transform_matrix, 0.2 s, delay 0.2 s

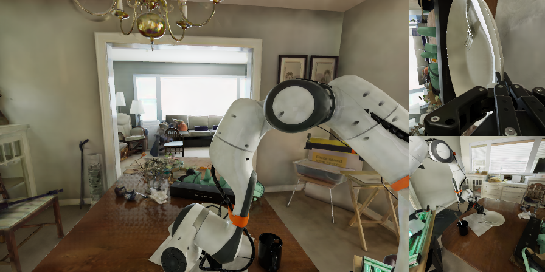R 596 -30 63, 37 -83 -41, -17 37 -91, 3. Camera 159 543 592, 60 -78 -18, -79 -61 1
matrix: -0.915 -0.169 0.367 0.596 -0.404 0.373 -0.835 -0.030 0.004 -0.912 -0.410 0.063; gripper: 0.003

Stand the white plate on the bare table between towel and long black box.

matrix: -0.924 -0.173 0.341 0.617 -0.383 0.403 -0.831 -0.118 0.007 -0.899 -0.438 0.060; gripper: 0.000
